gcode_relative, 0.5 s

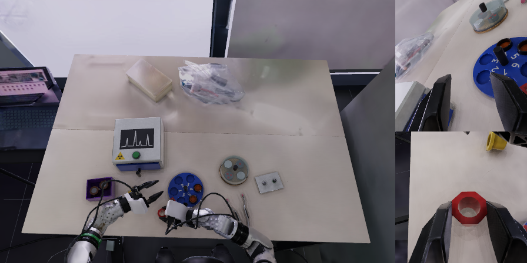R 216 132 40, 16 86 -49, 97 -22 -7, 30. L 293 148 95, 54 -82 -20, -76 -37 -53, 36. Camera 78 15 985, 43 0 -90, 2 -100 0

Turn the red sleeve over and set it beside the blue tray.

T1 G91 G1 X-0.8 Y2.3 Z-3.3 A-0.4 B-1.1 C0.2 S0.0
T2 G91 G1 X11.0 Y19.8 Z-1.7 A-2.7 B15.9 C6.0 S36.7
